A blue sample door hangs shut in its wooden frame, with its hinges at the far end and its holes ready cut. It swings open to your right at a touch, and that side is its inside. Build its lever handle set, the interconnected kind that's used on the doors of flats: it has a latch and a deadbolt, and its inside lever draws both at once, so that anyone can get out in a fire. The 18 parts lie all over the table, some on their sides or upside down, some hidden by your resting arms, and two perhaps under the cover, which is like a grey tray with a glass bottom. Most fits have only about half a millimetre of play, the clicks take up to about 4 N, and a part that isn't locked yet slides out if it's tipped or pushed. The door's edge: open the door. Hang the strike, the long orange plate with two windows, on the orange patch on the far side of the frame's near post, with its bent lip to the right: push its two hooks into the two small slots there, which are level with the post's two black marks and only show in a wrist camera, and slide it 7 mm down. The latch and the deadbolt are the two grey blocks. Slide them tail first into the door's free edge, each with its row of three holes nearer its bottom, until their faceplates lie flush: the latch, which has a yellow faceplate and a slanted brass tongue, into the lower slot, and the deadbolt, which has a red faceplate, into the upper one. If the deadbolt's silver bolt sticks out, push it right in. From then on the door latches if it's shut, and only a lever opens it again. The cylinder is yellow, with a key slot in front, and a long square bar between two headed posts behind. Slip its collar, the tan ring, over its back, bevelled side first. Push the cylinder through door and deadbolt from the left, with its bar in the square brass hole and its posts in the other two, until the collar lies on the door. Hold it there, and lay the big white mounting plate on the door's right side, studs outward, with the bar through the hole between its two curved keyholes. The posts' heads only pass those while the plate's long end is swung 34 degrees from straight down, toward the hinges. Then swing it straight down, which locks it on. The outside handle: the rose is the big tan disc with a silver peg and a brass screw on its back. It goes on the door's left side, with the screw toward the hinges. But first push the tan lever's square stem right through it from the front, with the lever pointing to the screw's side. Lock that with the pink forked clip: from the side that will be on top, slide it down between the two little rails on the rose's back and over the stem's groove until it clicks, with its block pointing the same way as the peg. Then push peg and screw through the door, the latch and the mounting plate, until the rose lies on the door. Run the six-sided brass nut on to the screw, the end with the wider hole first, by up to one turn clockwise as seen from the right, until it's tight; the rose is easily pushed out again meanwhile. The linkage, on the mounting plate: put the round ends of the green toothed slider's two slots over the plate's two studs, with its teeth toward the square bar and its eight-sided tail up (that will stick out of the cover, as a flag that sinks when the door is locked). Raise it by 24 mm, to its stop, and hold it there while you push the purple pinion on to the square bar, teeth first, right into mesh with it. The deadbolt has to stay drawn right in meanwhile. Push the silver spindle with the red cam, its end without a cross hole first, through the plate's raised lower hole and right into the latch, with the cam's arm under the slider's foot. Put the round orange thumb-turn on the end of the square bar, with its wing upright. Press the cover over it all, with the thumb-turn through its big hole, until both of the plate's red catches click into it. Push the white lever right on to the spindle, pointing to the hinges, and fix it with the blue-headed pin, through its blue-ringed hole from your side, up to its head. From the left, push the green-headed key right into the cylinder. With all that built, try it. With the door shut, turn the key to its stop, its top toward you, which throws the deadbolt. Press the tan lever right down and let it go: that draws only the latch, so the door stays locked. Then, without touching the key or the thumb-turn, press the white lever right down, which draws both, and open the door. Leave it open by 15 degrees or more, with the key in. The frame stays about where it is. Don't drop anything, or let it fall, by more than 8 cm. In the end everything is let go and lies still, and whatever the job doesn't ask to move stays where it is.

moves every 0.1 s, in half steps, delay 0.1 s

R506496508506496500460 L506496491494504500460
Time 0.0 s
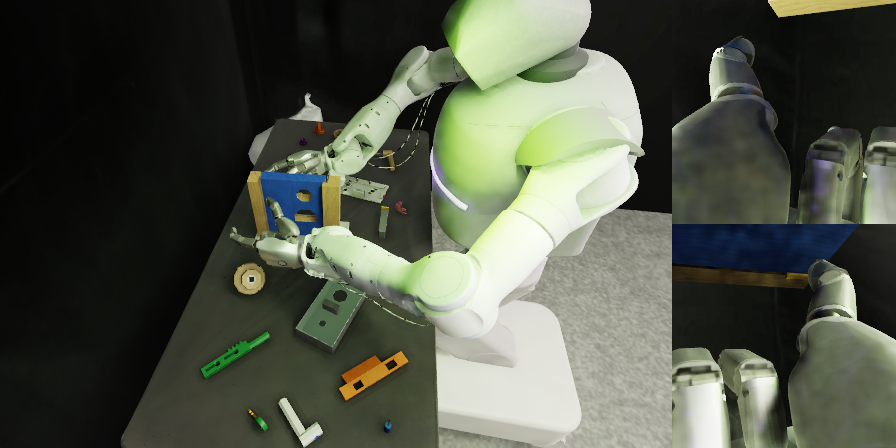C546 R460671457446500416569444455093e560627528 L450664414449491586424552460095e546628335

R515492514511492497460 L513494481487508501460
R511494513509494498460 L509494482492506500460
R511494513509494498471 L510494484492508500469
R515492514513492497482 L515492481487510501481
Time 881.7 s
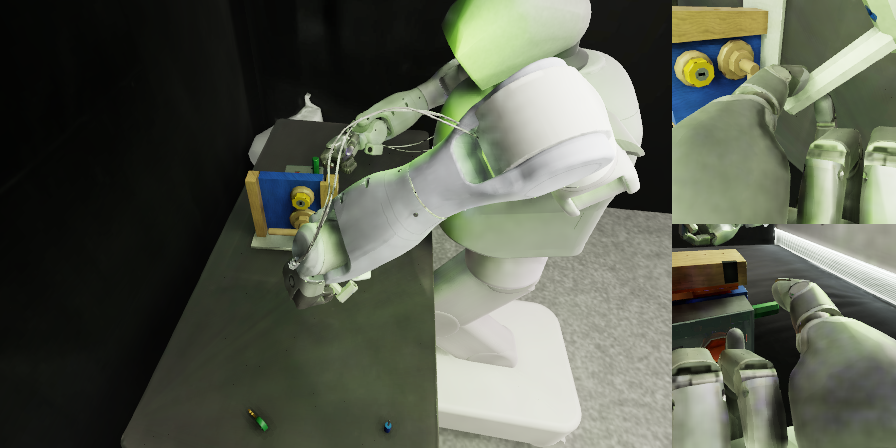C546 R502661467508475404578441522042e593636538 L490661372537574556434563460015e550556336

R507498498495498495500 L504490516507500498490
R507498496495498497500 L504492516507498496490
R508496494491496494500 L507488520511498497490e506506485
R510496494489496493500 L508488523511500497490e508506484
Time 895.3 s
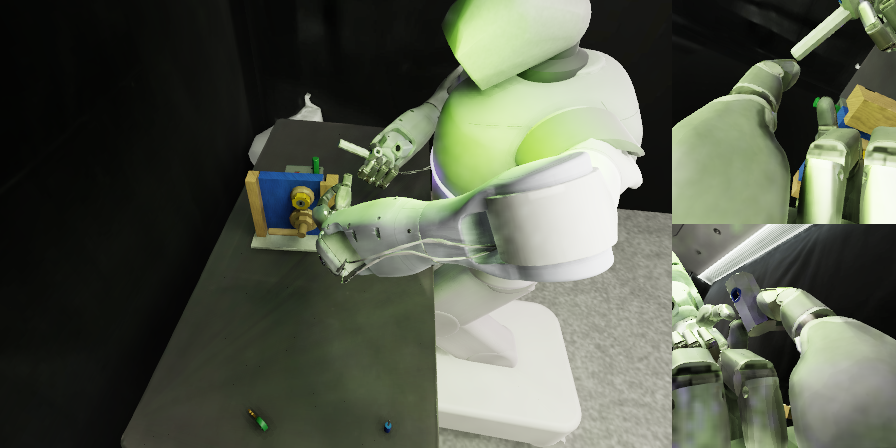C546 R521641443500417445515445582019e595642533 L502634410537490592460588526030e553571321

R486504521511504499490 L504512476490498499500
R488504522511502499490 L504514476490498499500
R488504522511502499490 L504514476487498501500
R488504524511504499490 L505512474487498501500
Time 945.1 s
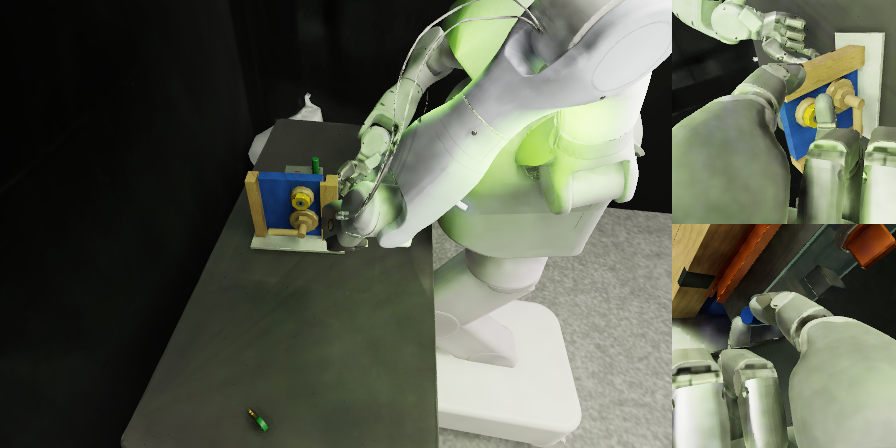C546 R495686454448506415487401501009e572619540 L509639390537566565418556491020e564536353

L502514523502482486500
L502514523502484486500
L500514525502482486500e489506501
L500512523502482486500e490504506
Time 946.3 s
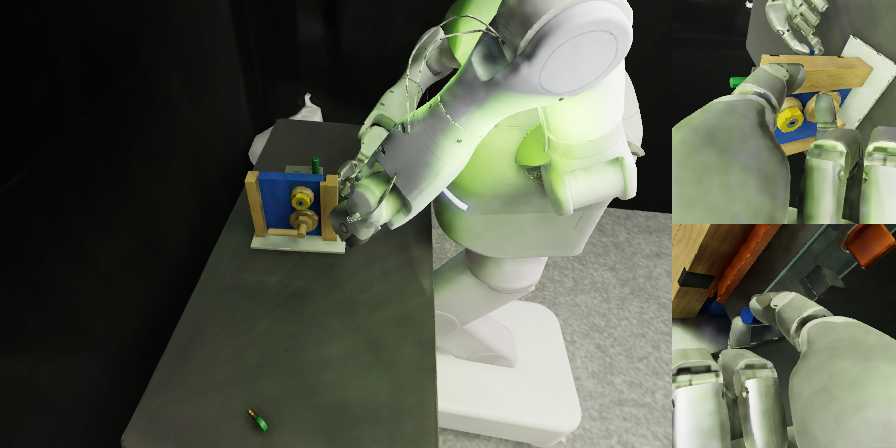C546 R495686454448506415487401501009e572619540 L509647405527552581446578468020e557539358

L503514519503484488500
L504516524502482486500
L502510515500490492500e493504511
L502510515502490492500
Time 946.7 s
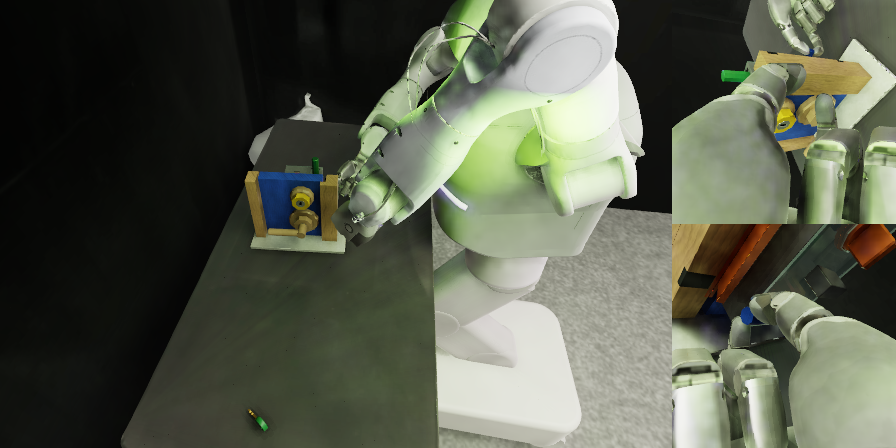C546 R495686454448506415487401501009e572619540 L509649409522549584456582464020e555540359

L503514519503486488500
L505516522501484488500
L502512515500488492500
L504512516501490490500
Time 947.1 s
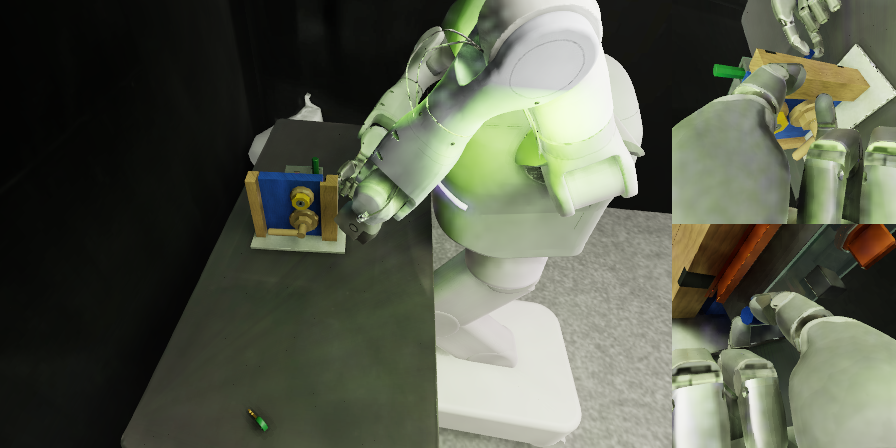C546 R495686454448506415487401501009e572619540 L510652413517546587466586461020e553541361

L505516520501486488500
L505518522501484488500e484516490
L504512516500490492500e488514484
L504512516503490490500
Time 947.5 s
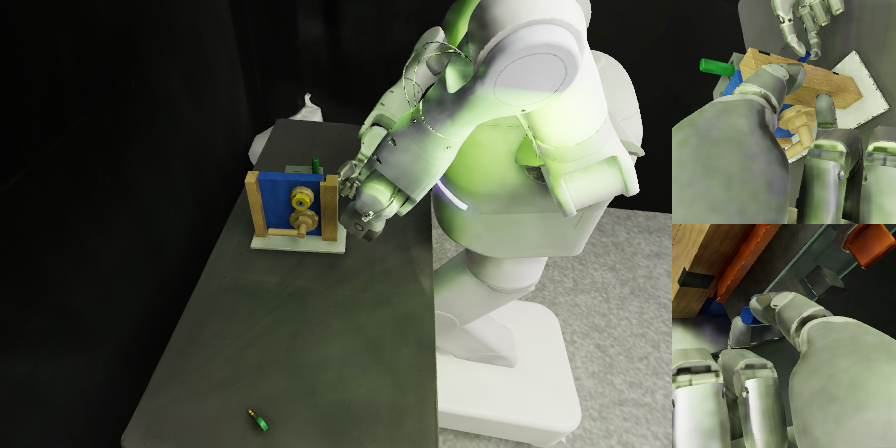C546 R495686454448506415487401501009e572619540 L510655417513545589476588459020e550543361

L503516519503486488500
L505516522501484488500
L504512518500488492500
L506514516500488492500
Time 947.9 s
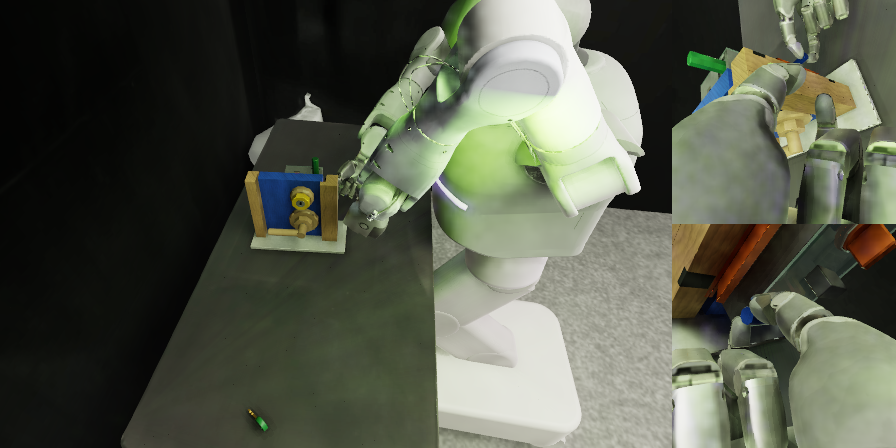C546 R495686454448506415487401501009e572619540 L511658421507542590487590459020e547546360

L505516520501486488500e484520492
L505518522501486488500e482524489
L504514518503488490500
L506514518503488490500
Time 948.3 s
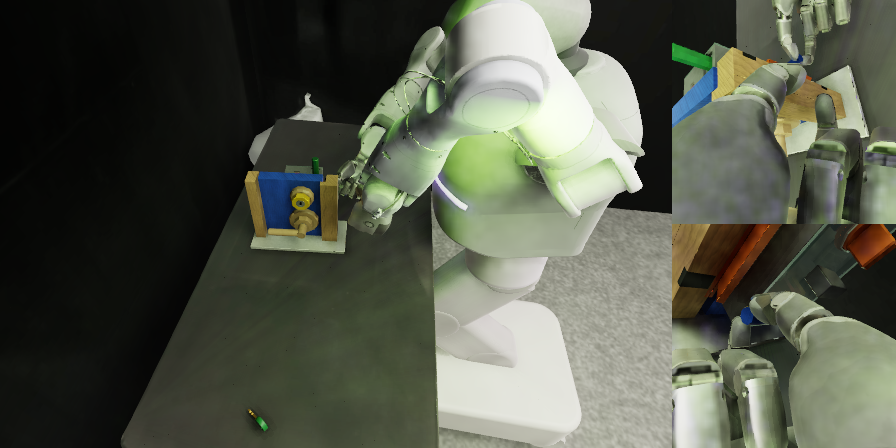C546 R495686454448506415487401501009e572619540 L512661425502541591498591459020e544550360

L505516520501486490500
L507518520501486490500
L506516518503488490500
L506516518503488490500
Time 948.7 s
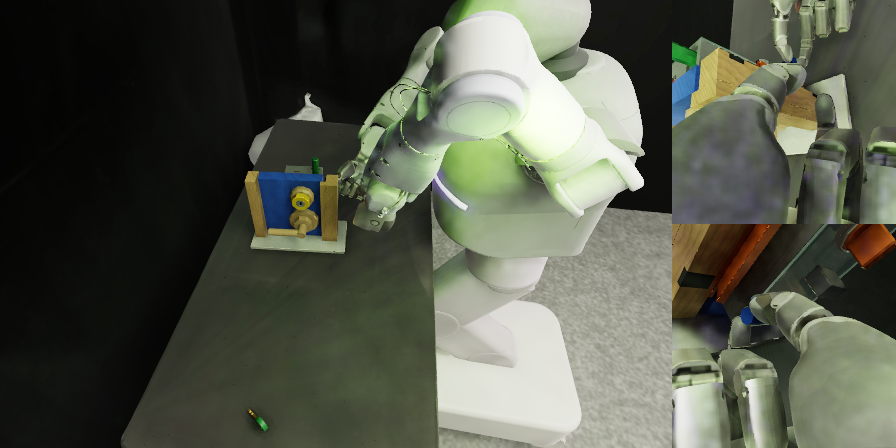C546 R495686454448506415487401501009e572619540 L514664429496540592509591460020e541553361

L505516520501486490500
L507518520501486488500
L506516518501488490500
L506516518501486490500
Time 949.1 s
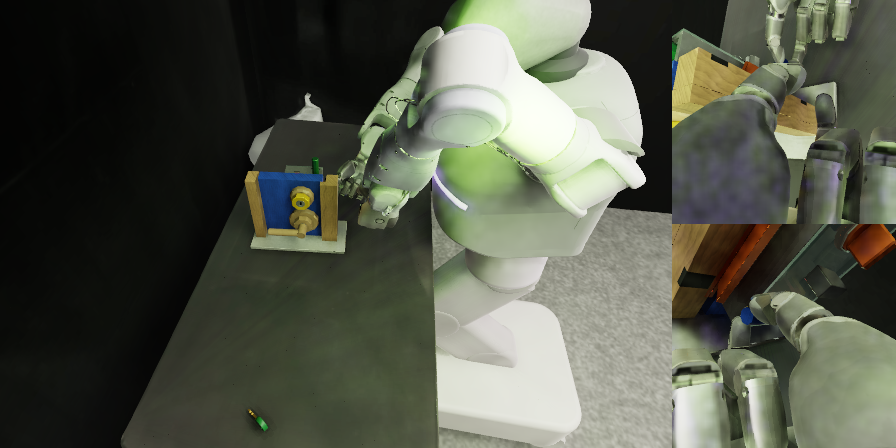C546 R495686454448506415487401501009e572619540 L515668433490539591520591463020e538557362

L507516520501486490500
L507518520501486490500
L506516518503488490500
L506516518503488490500
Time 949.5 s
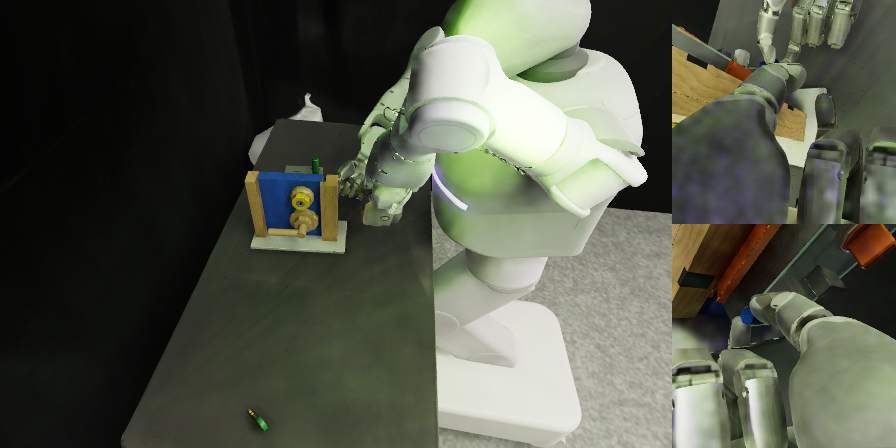C546 R495686454448506415487401501009e572619540 L516671437483540590531589467020e535561364

L506516518501488490500
L506514518500488492500
L504512516502490492500e488524497
L505512514502492492500e489524495
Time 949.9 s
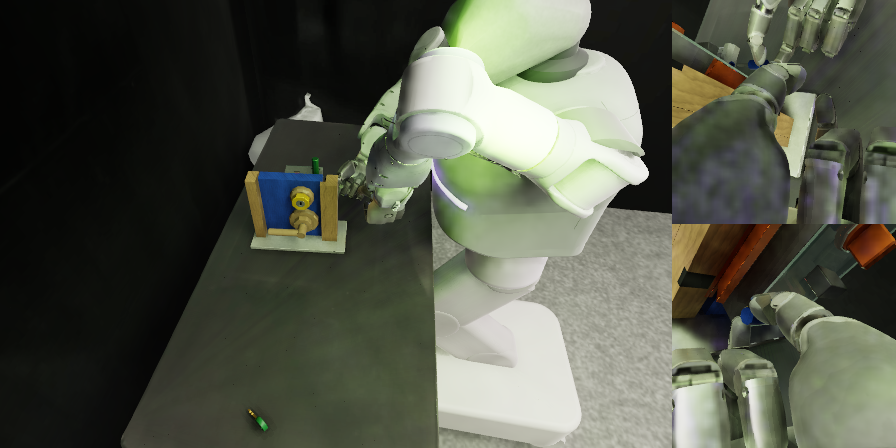C546 R495686454448506415487401501009e572619540 L517674441478540589539587470020e533565366

L503512511500492494500
L503510511500492494500
L504508509502492494500
L504508509501494496500
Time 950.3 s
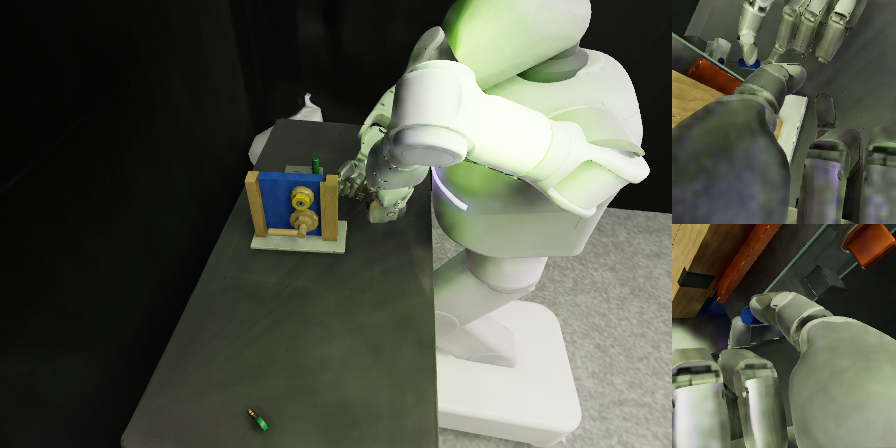C546 R495686454448506415487401501009e572619540 L518676444475540588545585474020e531569366

L502508509501494496500
L502506507499494496500
L502506507499496496500
L502506507501496496500e496516493
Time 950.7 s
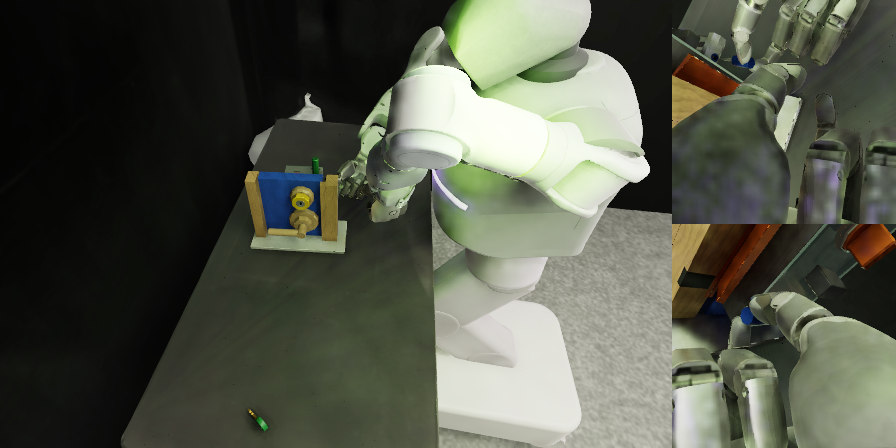C546 R495686454448506415487401501009e572619540 L518678445472541587549584476020e531571367

L503504505e494516490
L499502502
L499504502501498498500
L501504504501496498500
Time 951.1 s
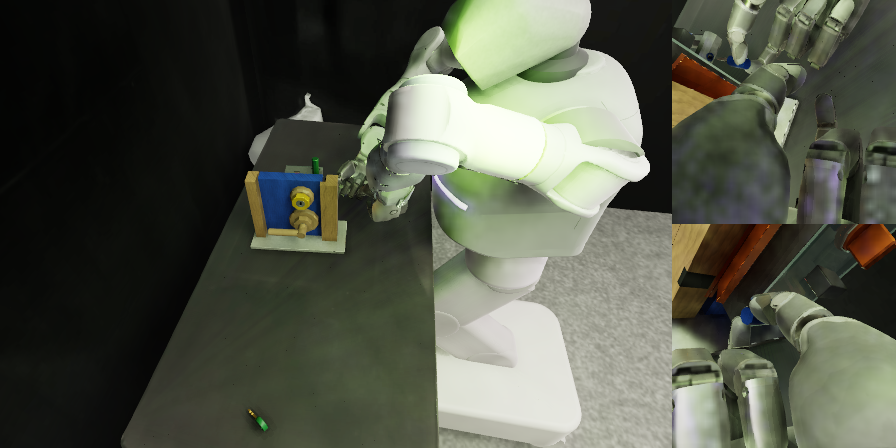C546 R495686454448506415487401501009e572619540 L519679447472541587551583477020e530573366

L503504505501496496500
L503504505499496496500
L503506505
L500506506501496498500
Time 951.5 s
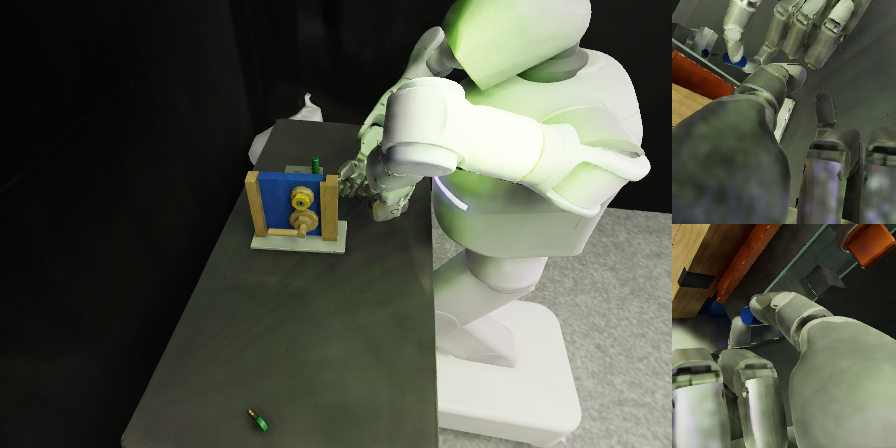C546 R495686454448506415487401501009e572619540 L519679448470542586553582479020e529574366

L500504506
L503504505501496498500
L501504502e498512493
Le498510491
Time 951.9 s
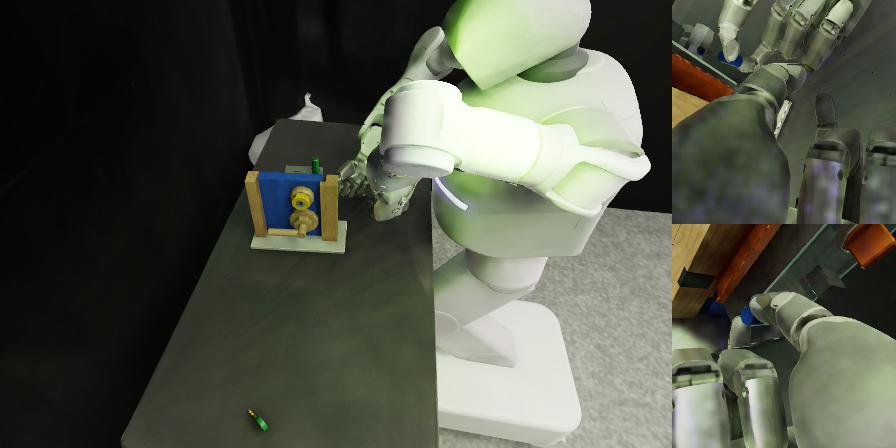C546 R495686454448506415487401501009e572619540 L520680449468542585555581481020e529576367

hold
hold
hold
R496500501
R493500502501498498493
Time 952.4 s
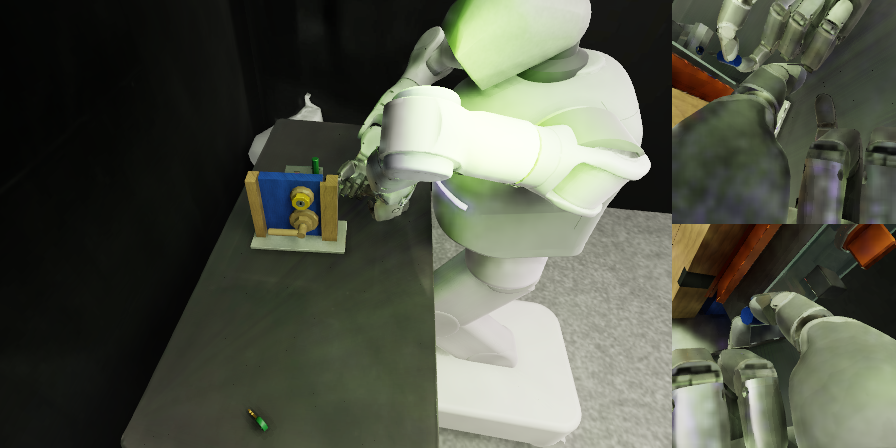C546 R495687454448506415487401501009e572619540 L520681449468542585555581481020e529577366

R494498500
R494498500
R494500500498498499493
R496498501
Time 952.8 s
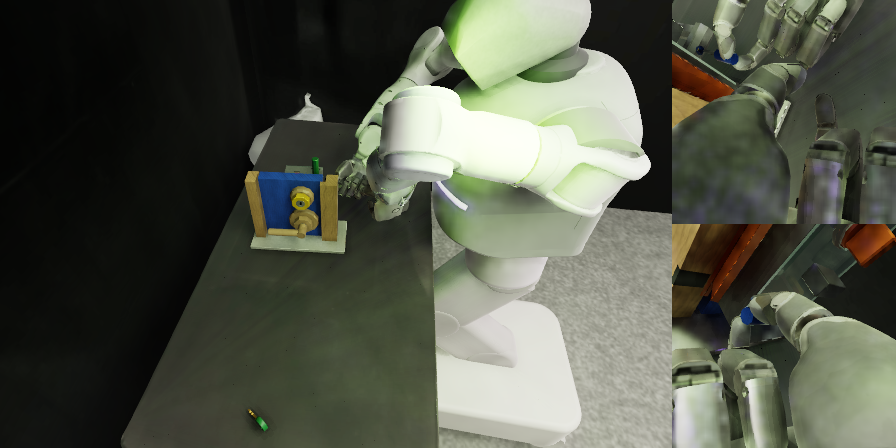C546 R494686455449506414486401501009e572619540 L520681449468542585555581481020e529577366

hold
hold
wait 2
R496500499
R494500500
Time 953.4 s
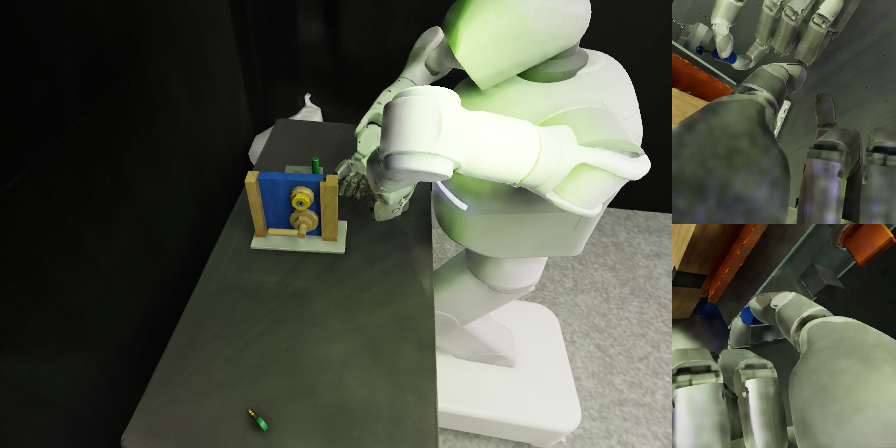C546 R493686455449506414486401502009e571619540 L520681449468542585555581481020e529577366

R494500500
R494500500
R492500500
R492500500
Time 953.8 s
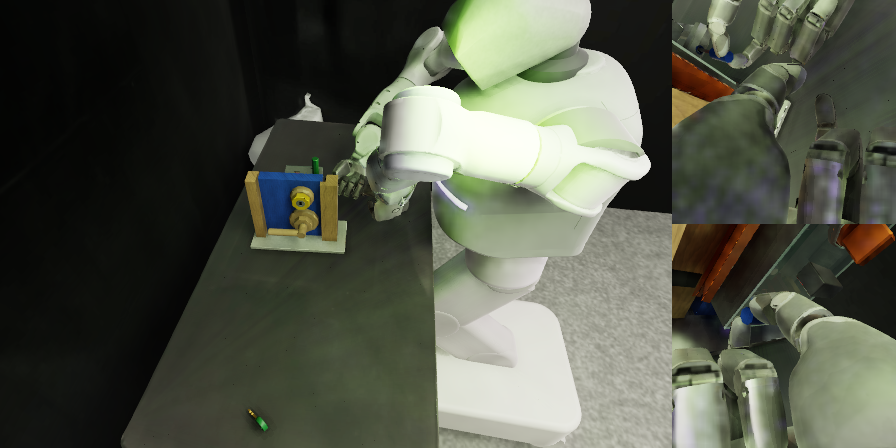C546 R492686455449506414486401502009e571619540 L520681449468542585555581481020e529577366

R496500499
R496500499
R494500500
R494500500
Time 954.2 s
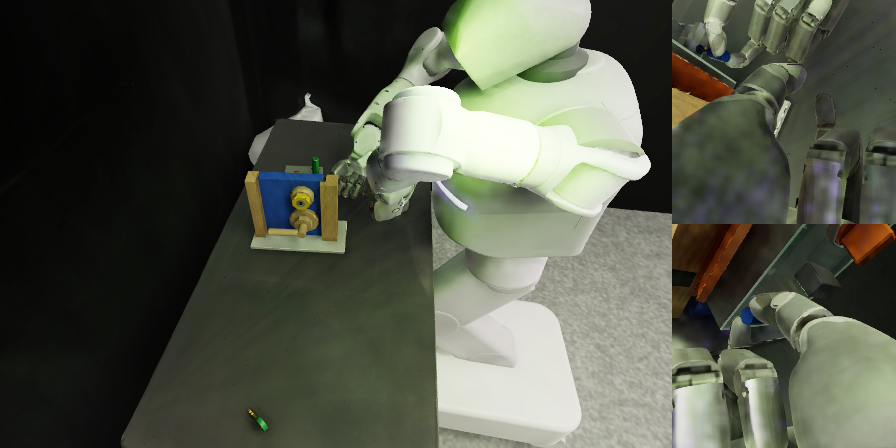C546 R491686455449506414486401502009e570619539 L520681449468542585555581481020e529577366

hold
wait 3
R498500499
R494500500500498500493
R496500501
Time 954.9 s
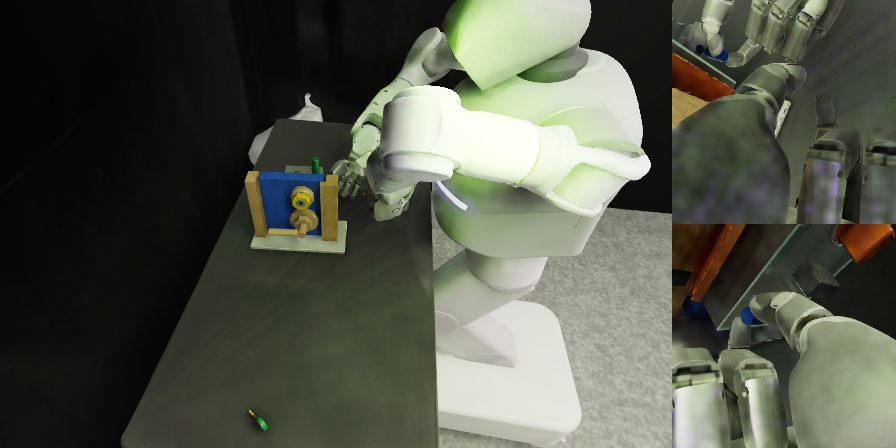C546 R490686455449506414486401502009e570619539 L520681449468542585555581481020e529577366

R496500501
R494500500501498498493
R496500501
R496500501
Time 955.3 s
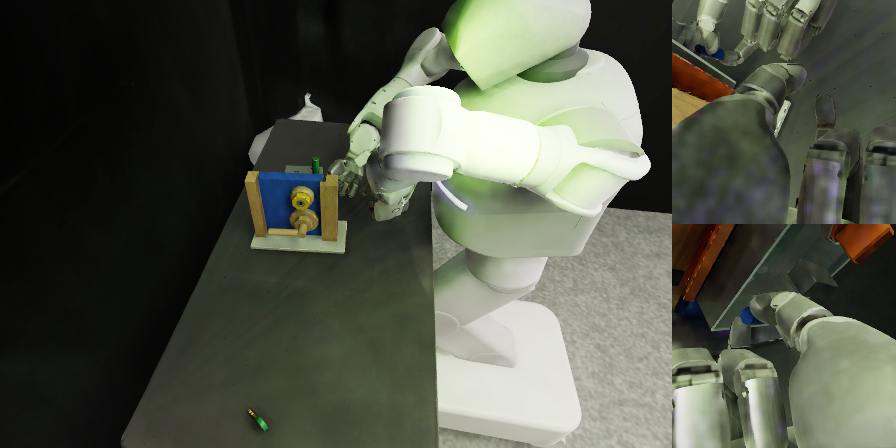C546 R489686455451506413485401502009e569619538 L520681449468542585555581481020e529577366

R494500500500498500493
R496500501
hold
hold
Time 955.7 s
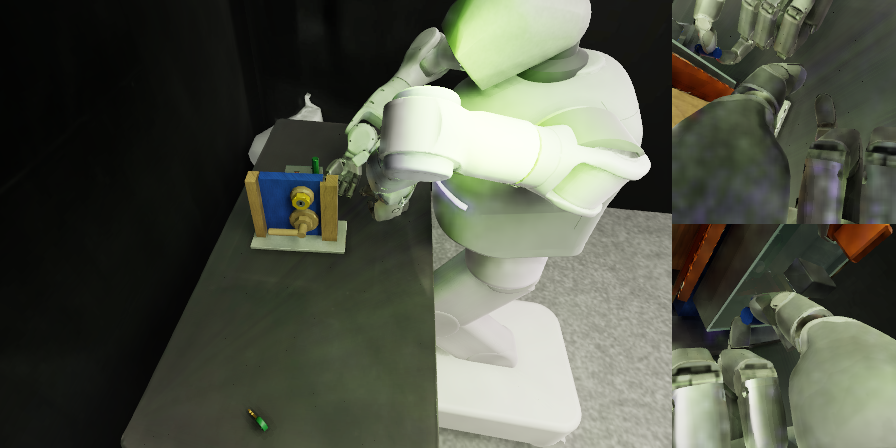C546 R488686455451506413485401502009e568619538 L520681449468542585555581481020e529577366

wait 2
R498500499
R494500498
R494500500
R494500500
R494500500
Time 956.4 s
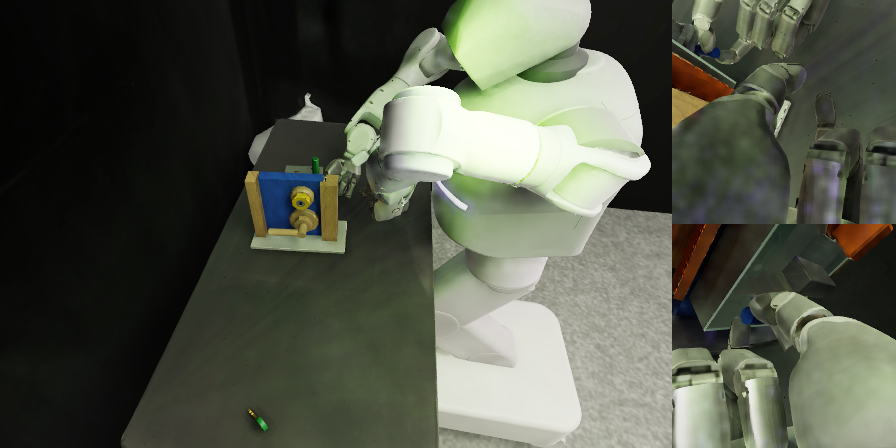C546 R487686455451506413485401501009e568619538 L520681449468542585555581481020e529577366

R494500498
hold
hold
hold
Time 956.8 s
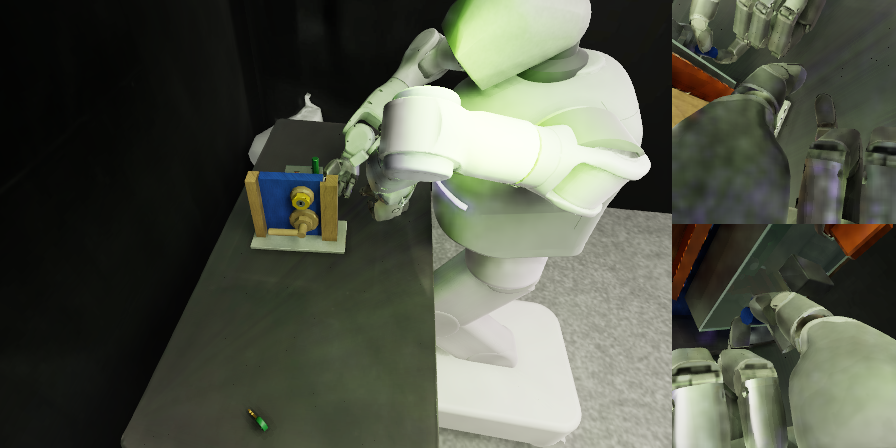C546 R486687455451506413485401501009e567619537 L520681449468542585555581481020e529577366

hold
R498500499
hold
R496500501
R496500501
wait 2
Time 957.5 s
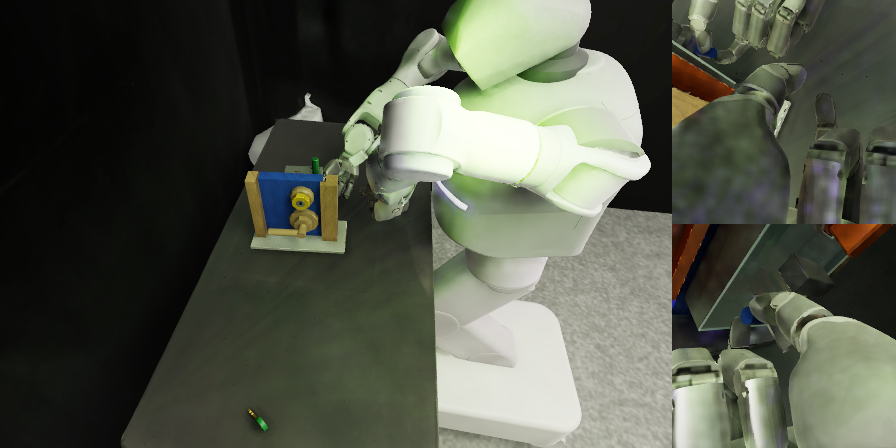C546 R486687455452506413484401502009e567619537 L520681449468542585555581481020e529577366

hold
hold
R498500501500500500518
R498500501500500500518
R498500501499500502513
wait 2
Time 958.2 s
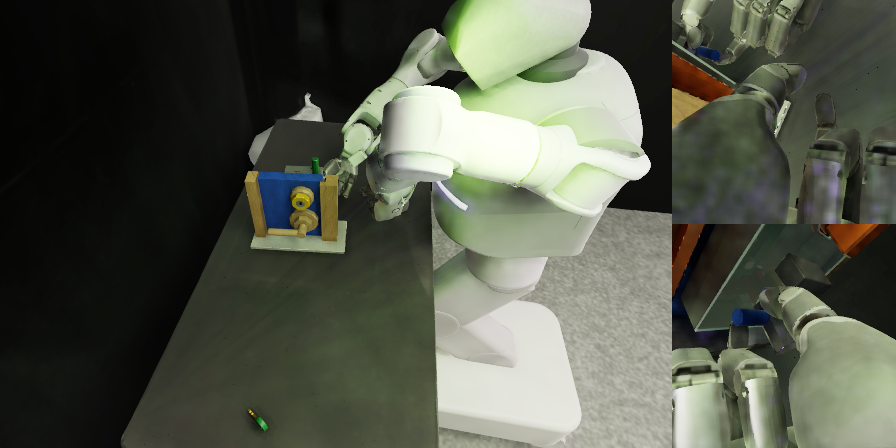C546 R485686455452506413485401502022e567619537 L520681449468542585555581481020e529577366

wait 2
R504500507
R507498512
R509500515
R506500510
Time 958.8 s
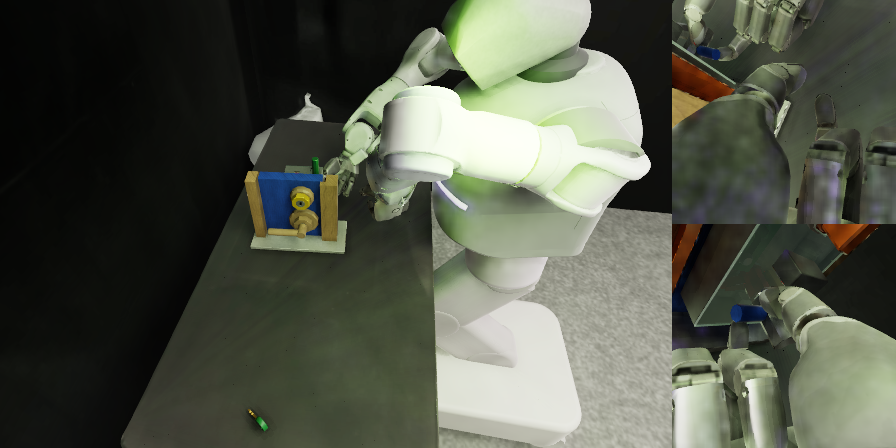C546 R486686457452505413485401502022e568619538 L520681449468542585555581481020e529577366

R506500510
R508500510
R508500510
R506500510
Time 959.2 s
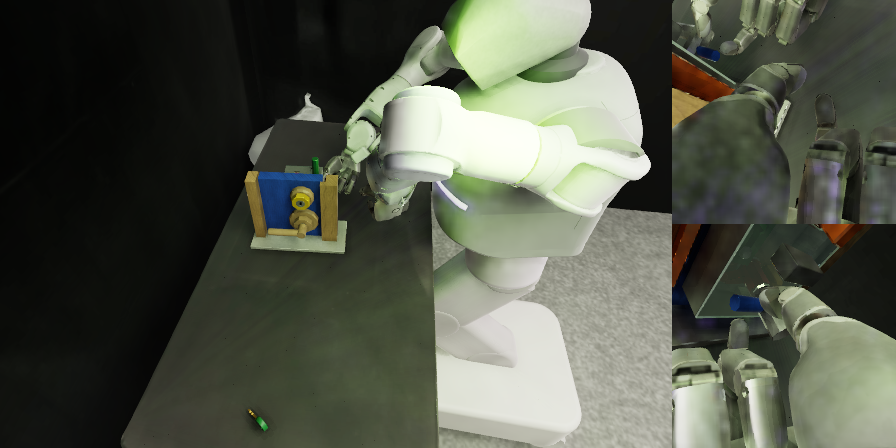C546 R487686459452505413485401502022e569618539 L520681449468542585555581481020e529577366

R506500510
R506500508
R504500507
R504500507
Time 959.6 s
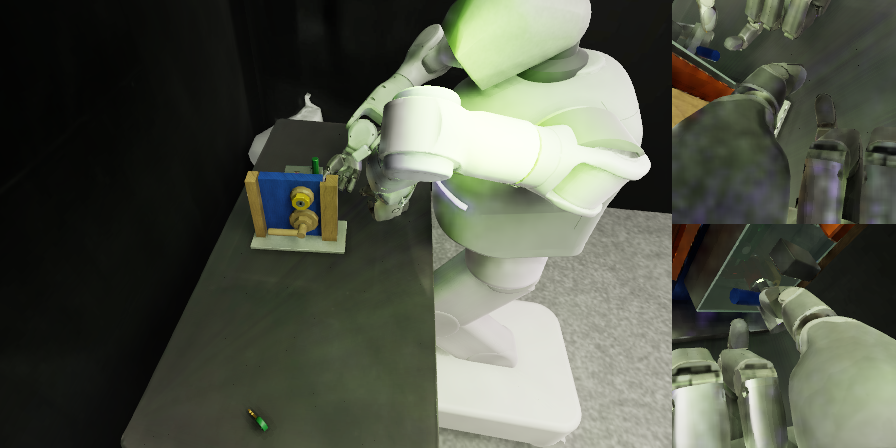C546 R488686460452505413485401502022e571617540 L520681449468542585555581481020e529577366

R503500505
R503500505
R505500505
R504500507
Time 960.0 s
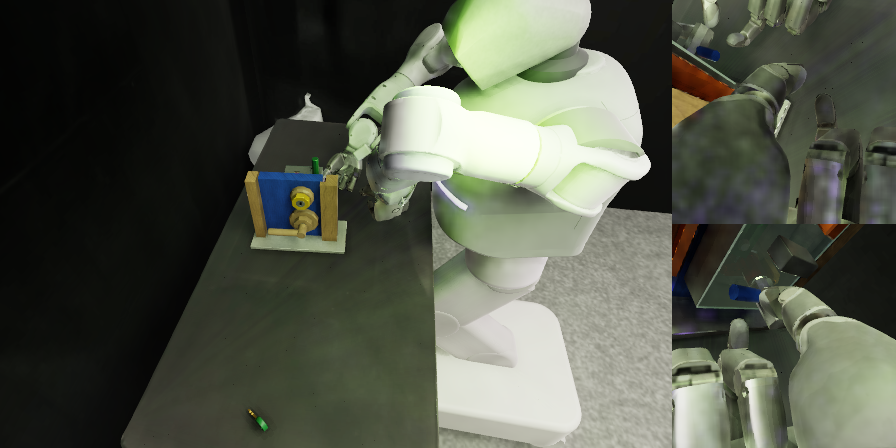C546 R489686462452505413485401502022e571617541 L520681449468542585555581481020e529577366

R504500507
R504500507
R504500507
R506500508
